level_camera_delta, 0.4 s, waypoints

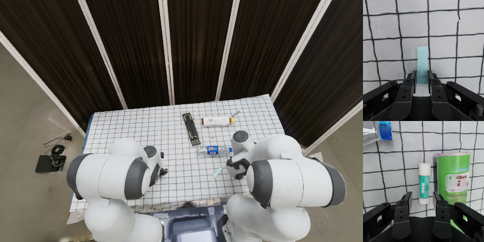R 331 1079 434, 26 97 0, 97 -26 0, 35. L -173 1132 384, 0 100 0, 100 0 -1, 18. Camera 1159, -2 82 57, 100 3 0

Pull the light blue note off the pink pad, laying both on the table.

R500500500500500500501 L490485472499499500482
